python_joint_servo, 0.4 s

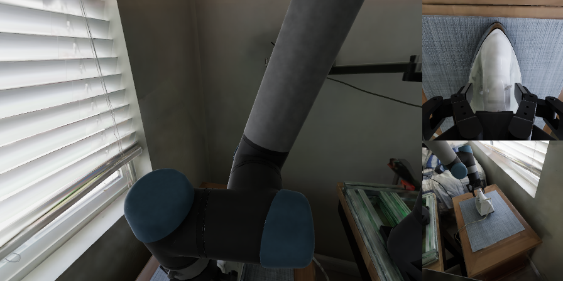R joints -173 -65 135 -159 -107 -83, 393 107 88, 0 -30 -96, 100 0 0, 59. Camera 269 344 500, 33 -87 -37, -94 -32 -8
arm.servo_j([-3.026, -1.127, 2.364, -2.770, -1.868, -1.448])
arm.gripper.move(0.059)

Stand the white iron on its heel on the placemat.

arm.servo_j([-3.026, -1.127, 2.364, -2.771, -1.868, -1.448])
arm.gripper.move(0.004)
